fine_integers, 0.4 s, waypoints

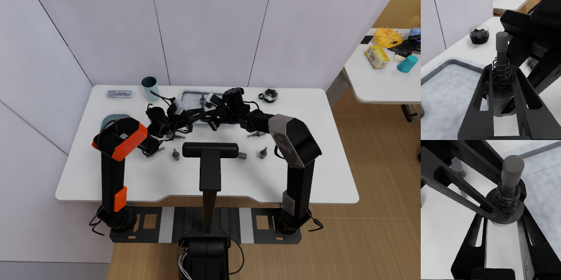R 366 12 133, 36 76 -53, 90 -43 0, 26. L 364 13 164, 42 -91 0, -91 -42 0, 17. Camera -163 -8 873, 49 -1 -87, 1 -100 2
36564,1159,13332,-20067,-12667,-11027,2578,36442,1275,16410,15215,-9675,15188,1702

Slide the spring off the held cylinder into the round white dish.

36488,1097,13412,-19972,-12772,-10992,1416,36411,1212,19818,15202,-9709,15202,796
